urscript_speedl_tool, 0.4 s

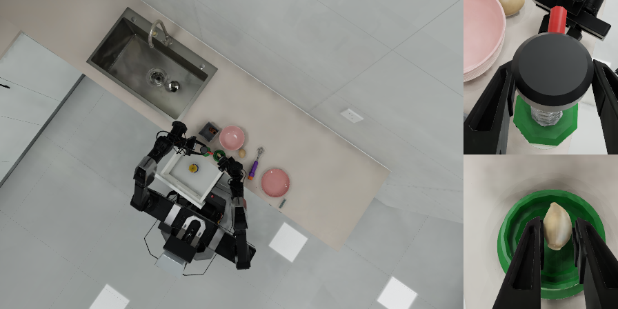R -70 1440 78, -55 50 67, 77 -1 64, 16. L -152 1285 105, 85 45 -27, -30 -2 -95, 42. Camera 1478, 0 100 6, 100 0 0

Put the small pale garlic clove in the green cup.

speedl(in_tool([-0.022, -0.004, 0.012, 0.00, 0.01, 0.00]), a=5) # right
rq_move(230) # right
speedl(in_tool([0.000, 0.000, 0.000, 0.00, 0.00, 0.00]), a=5) # left
rq_move(255) # left
